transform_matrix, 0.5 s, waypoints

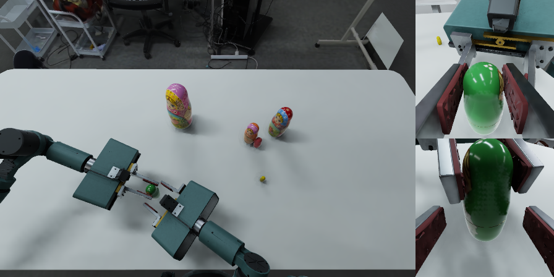R 464 129 67, 53 78 -35, 83 -56 1, 58. L 473 140 99, -31 -91 -26, -95 32 1, 26. Base. Head 0 62. Camera 352 0 589, 47 0 -88, 0 -100 0
right matrix: 0.186 0.830 0.525 0.464 0.294 -0.557 0.777 0.129 0.937 0.011 -0.348 0.067; gripper: 0.058
left matrix: -0.075 -0.947 -0.313 0.473 -0.245 0.322 -0.914 0.140 0.967 0.008 -0.256 0.099; gripper: 0.026
base: 0.000 0.000 0.000
head: 0.000 1.080

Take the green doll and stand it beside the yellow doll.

right matrix: 0.186 0.830 0.525 0.470 0.294 -0.557 0.777 0.138 0.937 0.010 -0.348 0.066
left gripper: 0.000
head: 0.000 1.079
